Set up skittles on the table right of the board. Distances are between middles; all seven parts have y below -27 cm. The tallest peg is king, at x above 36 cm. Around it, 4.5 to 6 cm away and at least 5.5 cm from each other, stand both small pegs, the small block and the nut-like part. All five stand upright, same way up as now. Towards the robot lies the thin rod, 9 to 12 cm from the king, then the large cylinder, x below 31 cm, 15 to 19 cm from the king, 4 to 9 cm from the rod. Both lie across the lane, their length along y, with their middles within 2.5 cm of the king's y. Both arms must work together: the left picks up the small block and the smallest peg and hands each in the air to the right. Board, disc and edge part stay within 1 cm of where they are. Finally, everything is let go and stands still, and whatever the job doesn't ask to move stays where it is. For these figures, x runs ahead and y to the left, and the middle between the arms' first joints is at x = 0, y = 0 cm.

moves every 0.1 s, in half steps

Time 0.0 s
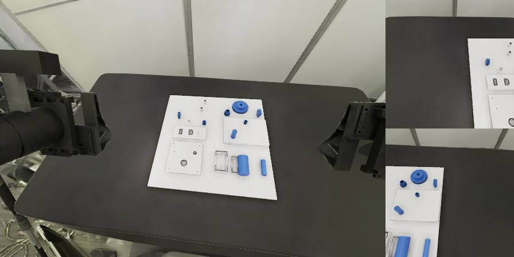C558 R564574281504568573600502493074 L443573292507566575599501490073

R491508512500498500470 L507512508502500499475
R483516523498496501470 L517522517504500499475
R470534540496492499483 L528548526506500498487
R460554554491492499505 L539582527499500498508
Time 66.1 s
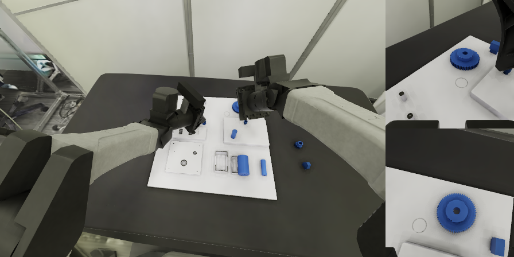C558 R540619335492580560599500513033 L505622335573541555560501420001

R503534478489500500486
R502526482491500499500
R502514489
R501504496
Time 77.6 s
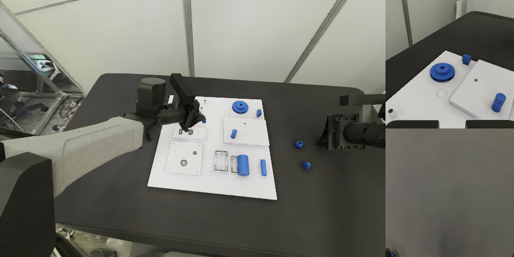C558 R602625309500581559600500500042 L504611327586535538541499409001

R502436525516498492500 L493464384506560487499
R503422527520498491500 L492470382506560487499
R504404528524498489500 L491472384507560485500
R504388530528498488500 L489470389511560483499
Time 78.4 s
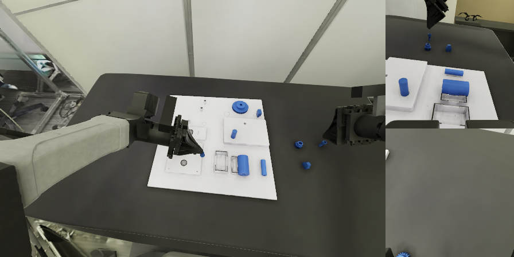C558 R600614311497575566600498506042 L501611298596527490493488401001

R420444494522464509500 L502462506526508489499
R411452495523460511500 L499468503514504493499
R402450498527454512500 L496472501511502494499
R413444501524462508500 L496472501507502495499
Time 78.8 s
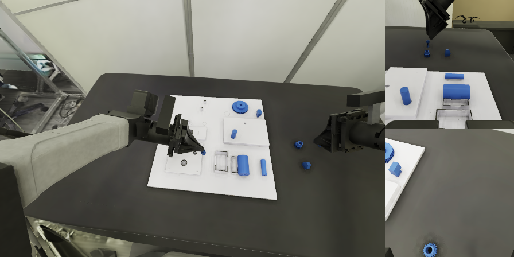C558 R591614307482572567598505521042 L501609298596524488489497401001

R403442502527458510500 L497476499506500498499
R396444500529454511500 L498476501506500498499
R413446499525462510500 L500482500
R405450495525458510500 L500490500
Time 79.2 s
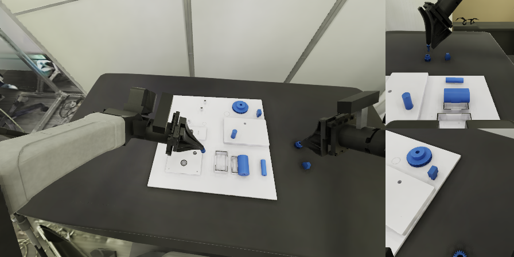C558 R579614306464566566591510540042 L501606298597523489488500401001

R399448495527456512500
R411450495525462510500
R404448493525458512500
R400448493528456513500
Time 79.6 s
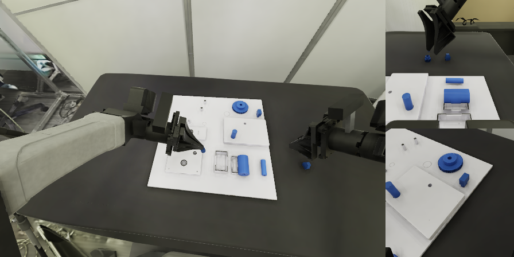C558 R569614305450559563583513555042 L501606298597523489488500401001

R415450494527462510500
R407452490527460512500
R402452488528456513500
R416454489523464511500
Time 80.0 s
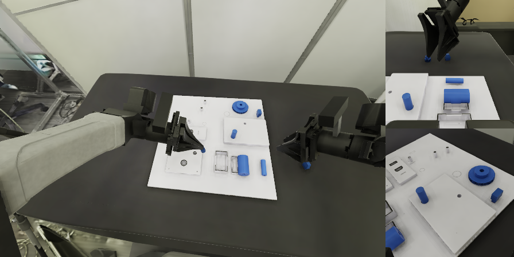C558 R560614304438553558573513567042 L501606298597523489488500401001

R409456488524460513500
R404460485524456515500
R419466486521462512500
R409474483522460514500
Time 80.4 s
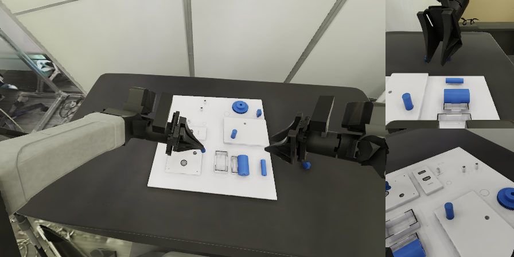C558 R549611303426545549560511580042 L501606298597523489488500401001

R404480479520456514500
R419484480515464514500
R412482480516460516500
R413478482518460515500
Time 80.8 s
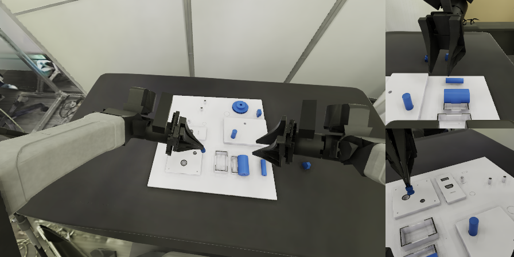C558 R538612300415538537543510589042 L501606298597523489488500401001

R423476485517464513500
R425468492522466514500
R435460502524468513500
R437458503523470511500
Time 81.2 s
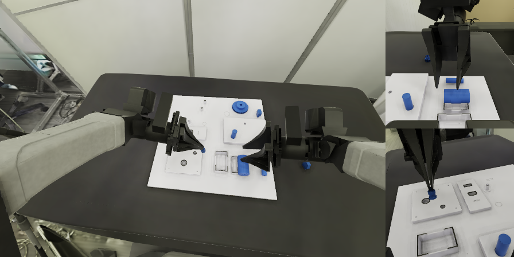C558 R529614297409533525529511595042 L501606298597523489488500401001

R442460503523474511500
R451460505520478510500
R457462504518480509500
R460462506518482509500
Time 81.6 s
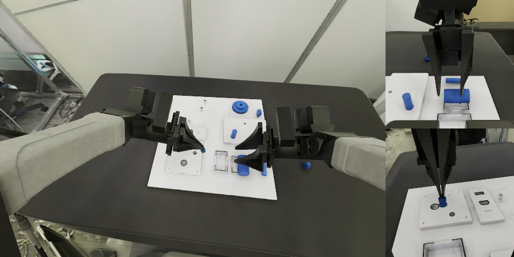C558 R524614296406530518521508597042 L501606298597523489488500401001

R460462506520484508500
R461462505518484509500
R461464505516484509500
R464464506515486507500
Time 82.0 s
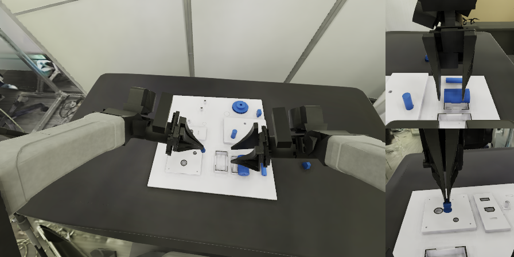C558 R521614296405528515517506598042 L501606298597523489488500401001

R470464504515488505500
R474462505513490506500
R477462508513492506500
R477464508513492506500
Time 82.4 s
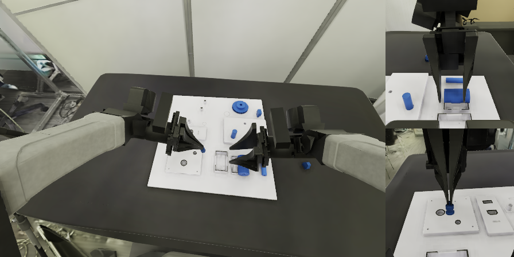C558 R520614296405527513515506599042 L501606298597523489488500401001

R479466507512492504500
R479466507512492504500
R483470506510494505500
R490478501505496502500
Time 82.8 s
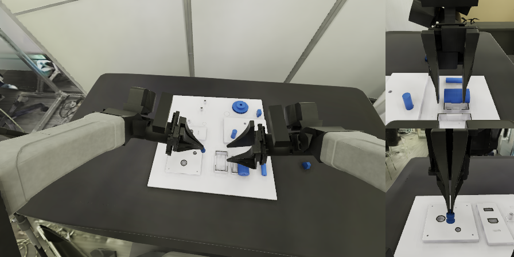C558 R518611296404525511512503599042 L501606298597523489488500401001

R496484501
R497486503
R499490503
R500492500
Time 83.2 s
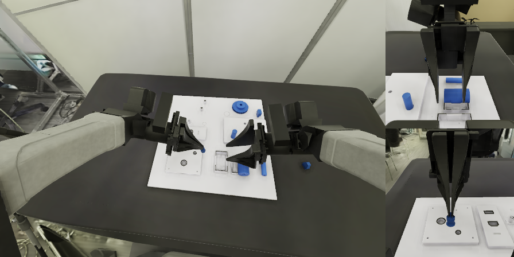C558 R518611296404524510511502599042 L501606298597523489488500401001

R501492502
R501492502
R501494502
R500494500
R500494500
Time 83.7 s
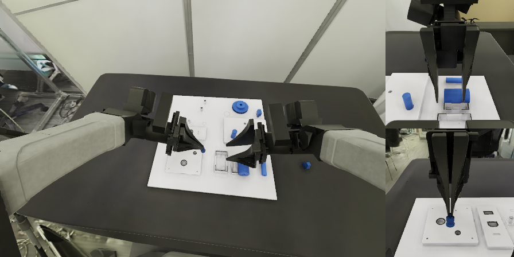C558 R518610297404524510511502599042 L501606298597523489488500401001

R500496500
hold
hold
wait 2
R487502500
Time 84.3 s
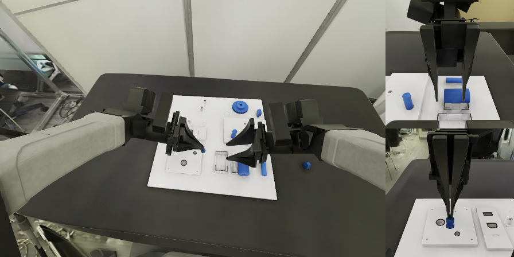C558 R517609297404524511511500599042 L501606298597523489488500401001

R475504502
R455508499
R447518489487504500500
R457528479478504499500
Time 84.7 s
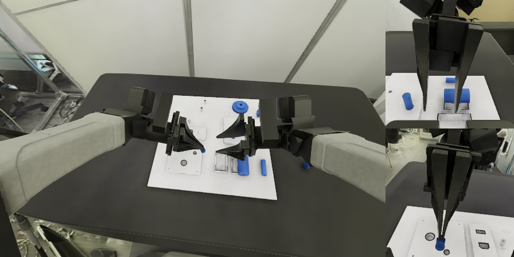C558 R511606301403522511509489599042 L501606298597523489488500401001

R466536476471506497500
R475534483476508498500
R478534486480508497500
R481536481478506497500
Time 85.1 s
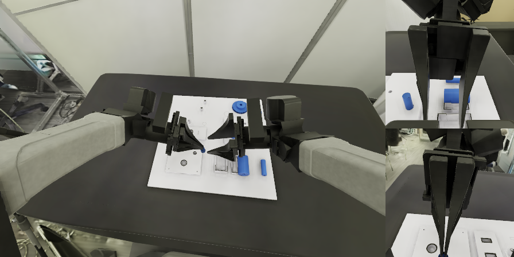C558 R504606300403522511509493599042 L501606298597523489488500401001

R486536484480506497500
R495536485482506498500
R495538485484504497500
R493540486484504497500
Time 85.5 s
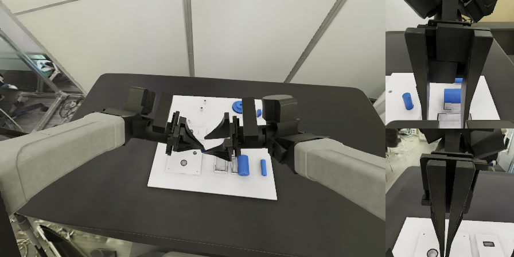C558 R501606300403522511510494599042 L501606298597523489488500401001

R488540485486504496500
R491540486484504497500
R497544484483504495495
R504544486483504495495
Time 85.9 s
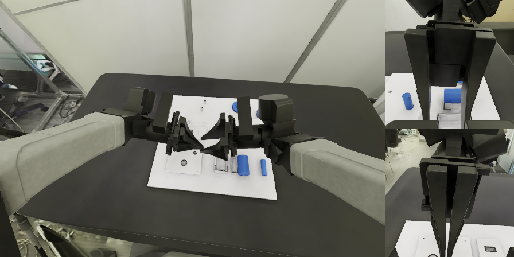C558 R499605300403522511510494599036 L501606298597523489488500401001

R506544487486504496500
R506542487486504496500
R505542485486504496500
R505542485486504496500
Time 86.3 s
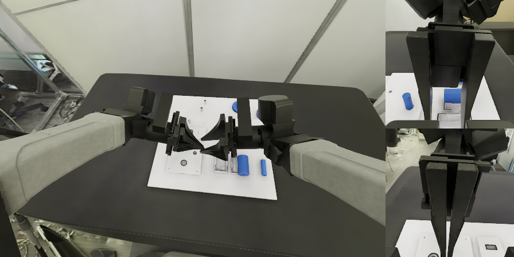C558 R499607300403523511511496599036 L501606298597523489488500401001

R504538488487502498500
R504530492491502499489
R503522497493500498489
R503516497
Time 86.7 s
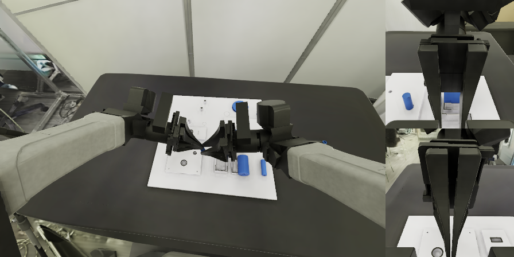C558 R500610298404524511512501599024 L501606298597523489488500401001

R502508499
R501500504
R499498504
R499498504
R501496504
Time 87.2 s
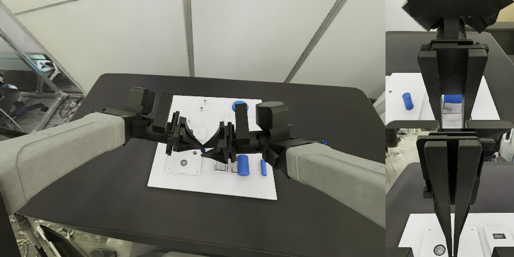C558 R500611298404525511512502599024 L501606298597523489488500401001

R499496504503500501482
R499494504504500501482
R499494503503500501494
R499494503
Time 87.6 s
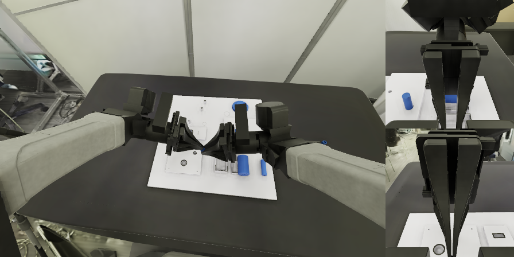C558 R500611298404525511512502599010 L501606298597523489488499401001

R499494503
R499494503
R501494502
R501494502
R500494500
R498496501
R498496501
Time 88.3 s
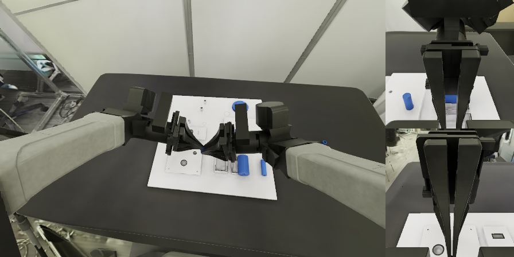C558 R500611299404525511512501599010 L501606299597523489489500401001

R500496500
hold
hold
R499496498
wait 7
L500502500500500500514
L500502500500500500509
L500502500500500500508
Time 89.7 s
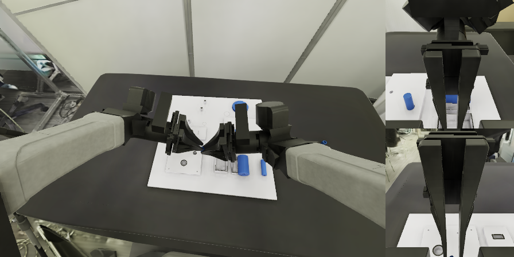C558 R500611298404524511512501599010 L501606299597523489489500401013

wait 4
L500496500
L500488500504500499500
L500476500506500500500
L500464500510500499500
R514494497 L500448500514500497500
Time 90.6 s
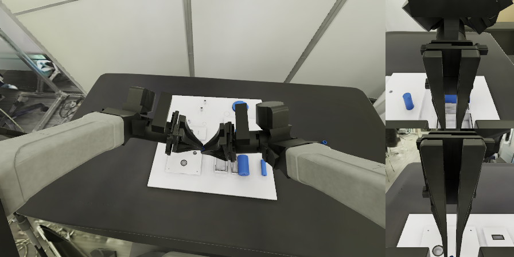C558 R499611298404524511511502599010 L501605299597524489489500401009

R527490497 L498434501520500495500
R552484499502508499490 L472432499514490497500
R574482499504516501490 L444438498510480503500
R564490501506516498490 L447456495503480503500
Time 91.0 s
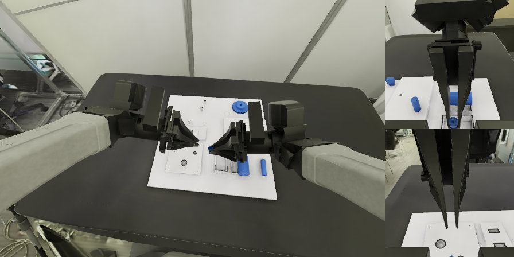C558 R507607297404523514515502599010 L496598299597525496494506400010

R567500498503522497490 L437474488498476505540
R573508496501526497490 L431490478494472506540
R585512494497532497490 L425490473492470507540
R595514498492538496490 L419486475492468507529
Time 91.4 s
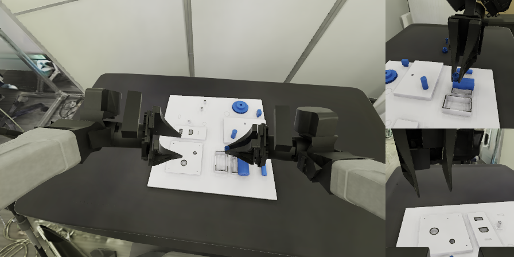C558 R518605296406522526526499596010 L485598296595530510509503400065

R595514498492540496490 L419488475493468509516
R590518498492540494490 L422492472494468508500
R593520499490540495490 L422496470493468509500
R593522499492540496490 L421500468493468509500
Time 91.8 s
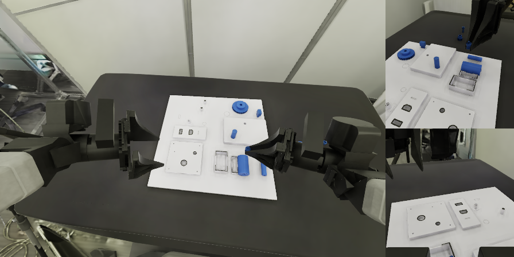C558 R532605295412522542543499590010 L471598292590537525527500404074

R594520501492540496490 L424500470493470509500
R594522497490540497490 L424502470493468509500
R597520498490542497490 L421502468494468508500
R594520497493540498490 L424502470494468508500
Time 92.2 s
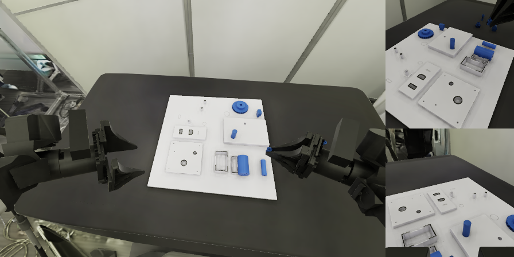C558 R546605295421522557559499581010 L458599288581543539544498410074

R594520497493542498490 L425502469494470508500
R595522494491542499490 L428502470494470508500
R594522495491540499490 L431504471496472508500
R596522496491540499490 L443502476498478507500
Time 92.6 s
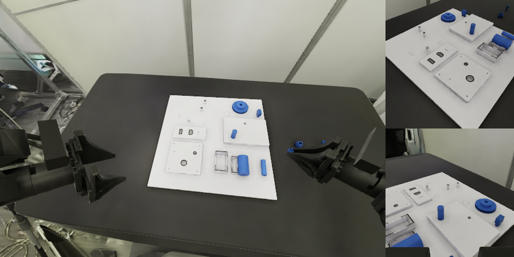C558 R560606294433523571572499569010 L445601284571549551560496420074

R598520495491542499490 L457502479498484507500
R593520493491542499490 L466500482500488506500
R595520492493542498490 L481498488503494503500
R597522491494542500490 L492496490
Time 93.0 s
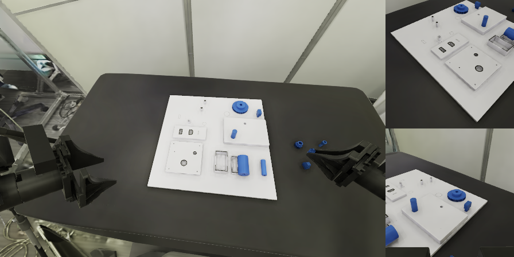C558 R572606293445523580582499557010 L440601282565552555566497425074

R597524491492542501490 L501496491
R596536490491542503490 L504496492
R594548490491542503490 L504494492
R589558488489540504490 L502494493
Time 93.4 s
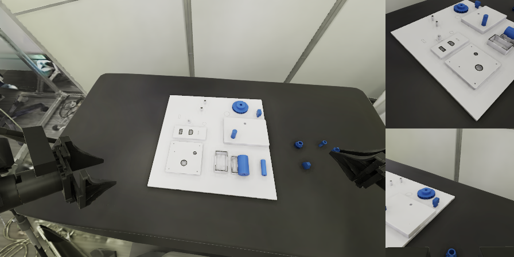C558 R587604293461521590591494541010 L440601281565553555566497425074

R574590487484542510490 L502494495
R561600487484540510490 L503496497
R548604485483538512490 L506498498
R535598484483532512490 L504498499
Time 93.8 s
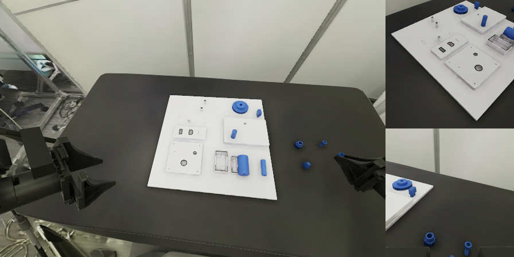C558 R596613293476521595597495525010 L440601281565552555565498424074

R525586487484528510491
R519578487486522509490
R515572488488520508490
R511566488488516508490
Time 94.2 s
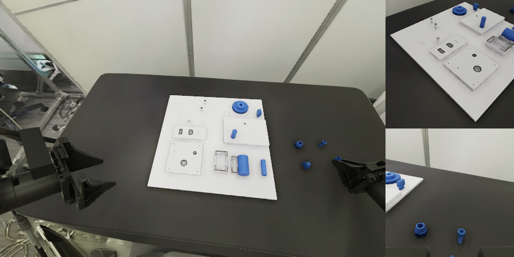C558 R599619293482522596598496519010 L440601281566551555565498424074

R508562487486514509490
R507556489488512508491
R505554490489512506490
R505558490489510506490
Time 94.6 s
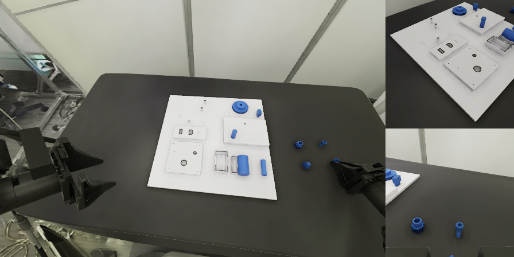C558 R599622292485522596599496517010 L440601281566551555565498424074

R504556488487510507491
R504550488490510508490
R505540490491508505491
R504540488489508506490
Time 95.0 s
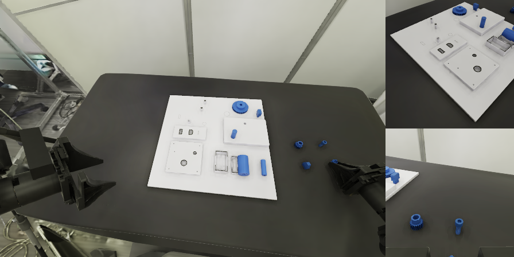C558 R599624292485522596599497516010 L440601281566551555565498424074

R502540489489508506490
R502540489489508506490
R502534489491508505490
R502520493495506504490
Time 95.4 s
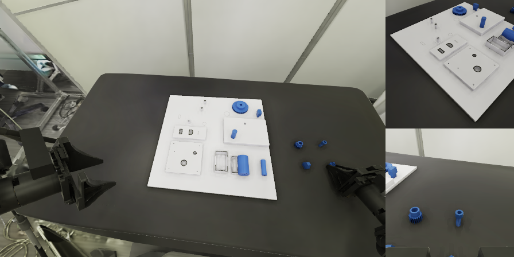C558 R599627291487525596599499514010 L440601281566551555565498424074

R501514496497504503490
R501512496
R501512496
R501512496
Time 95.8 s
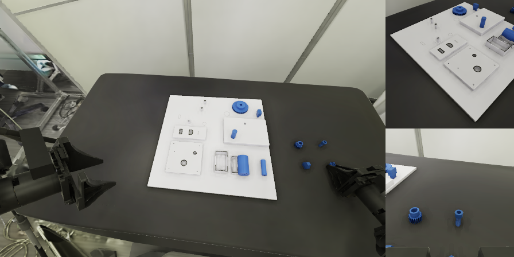C558 R599627291487524596599499514010 L440601281566551555565498424074

R505500502499502498490
R509488507502502495490
R511488507502502495533
R512486509504502494533
R512478509506500494528
R501472510507496495507
